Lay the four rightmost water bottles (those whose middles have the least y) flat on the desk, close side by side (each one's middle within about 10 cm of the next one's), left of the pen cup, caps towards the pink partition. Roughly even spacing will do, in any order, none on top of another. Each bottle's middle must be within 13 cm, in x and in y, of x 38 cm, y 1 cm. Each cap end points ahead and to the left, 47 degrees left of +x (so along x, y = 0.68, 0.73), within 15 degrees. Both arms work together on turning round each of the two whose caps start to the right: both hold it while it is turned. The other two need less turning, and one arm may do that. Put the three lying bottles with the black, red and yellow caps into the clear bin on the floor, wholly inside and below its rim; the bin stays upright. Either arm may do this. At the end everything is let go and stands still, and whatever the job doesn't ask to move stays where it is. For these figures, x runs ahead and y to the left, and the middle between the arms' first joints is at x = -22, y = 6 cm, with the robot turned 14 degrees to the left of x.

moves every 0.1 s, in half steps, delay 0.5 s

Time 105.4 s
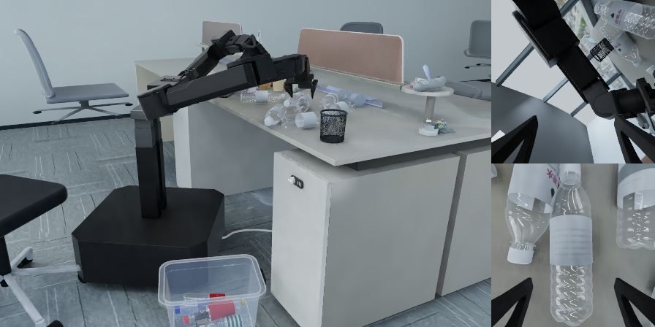C520 R561602712517589542595497468086e494560644 L517555714528515405561573530081e466548828

R499530486494500501500
R499528486494500501500
R497528488
R497524488494500501500
R497518486494500501500
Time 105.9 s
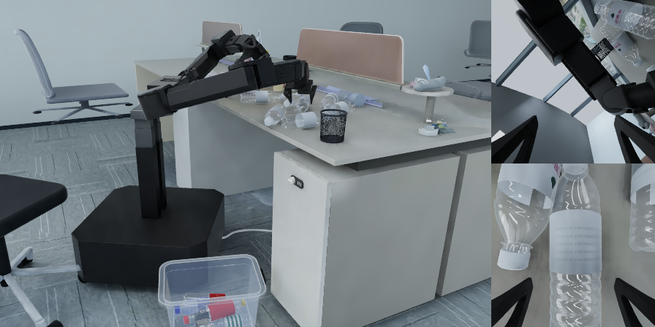C520 R561608712516589542595498468086e495562644 L517555714528515405561573530081e466548828

R497512488
R497512488
R497512488
R499508488
R501502488
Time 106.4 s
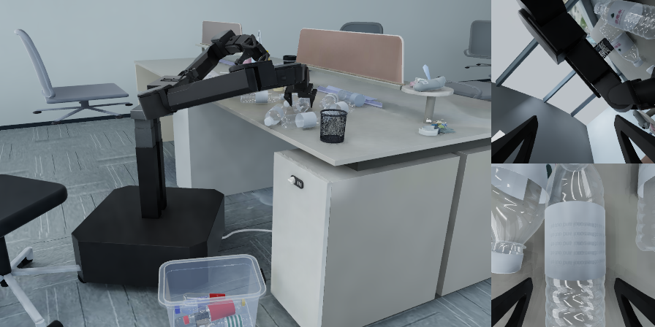C520 R562610712515590541595498468086e495563644 L517555714528515405561573530081e466548828

R501500490
R501500494
hold
hold
hold
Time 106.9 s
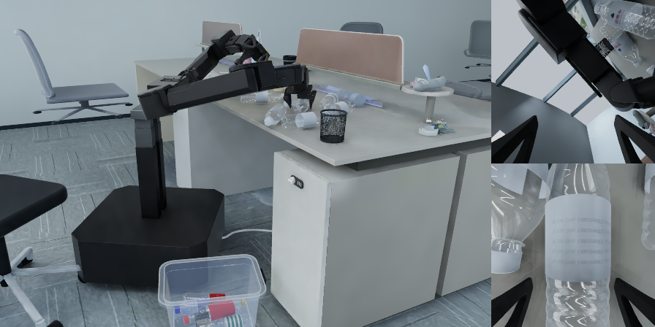C520 R561612711515591539595498469086e495563644 L517555714528515405561573530081e466548828

R500498500500500500460
R500498500500500500460
R500498500500500500470
R500500500500500500491
R500500500500500500493
R500500500500500500493
